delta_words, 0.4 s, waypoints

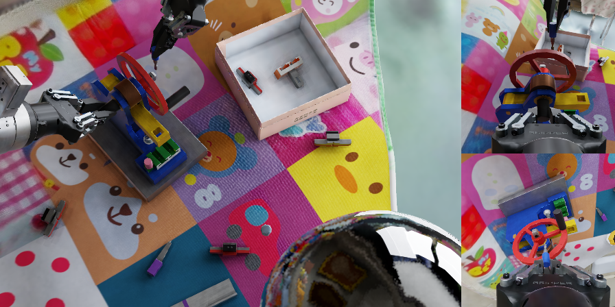R -117 847 530, -52 80 -30, 35 -13 -93, 11. L -202 933 470, 53 70 47, 67 -1 -74, 20. Camera 1113, 0 92 39, 100 0 0

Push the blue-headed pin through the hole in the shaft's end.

R left 14 down 14 tipaway 6 ccw 5 tipright 2 close 11 L right 2 away 3 tipleft 1 close 20
